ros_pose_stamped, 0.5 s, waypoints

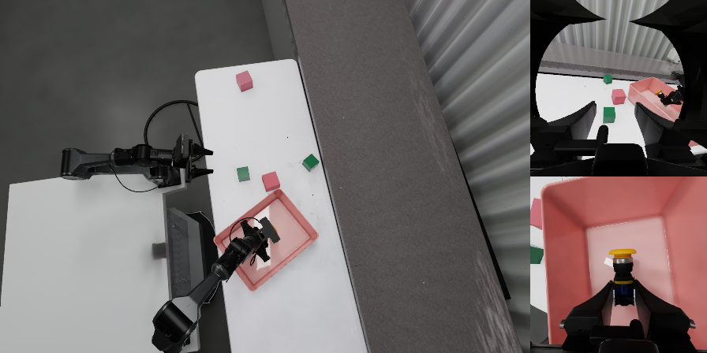R 341 -3 87, 34 20 -92, 42 -90 -4, 30. L 193 270 206, 95 -11 -30, -7 -99 12, 65. Camera 340 -108 1255, 4 27 -96, 99 -13 0
right_pose: {position: {x: 0.3410, y: -0.0026, z: 0.0870}, orientation: {x: -0.957, y: -0.209, z: -0.192, w: 0.063}}
right_gripper: {position: 0.0296}
left_pose: {position: {x: 0.1929, y: 0.2696, z: 0.2063}, orientation: {x: 0.806, y: 0.005, z: 0.588, w: 0.069}}
left_gripper: {position: 0.0651}

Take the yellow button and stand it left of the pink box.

right_pose: {position: {x: 0.3397, y: 0.0072, z: 0.1615}, orientation: {x: -0.883, y: -0.284, z: -0.351, w: 0.132}}
right_gripper: {position: 0.0000}
left_pose: {position: {x: 0.2280, y: 0.2196, z: 0.2505}, orientation: {x: 0.881, y: -0.013, z: 0.444, w: 0.163}}
left_gripper: {position: 0.0638}
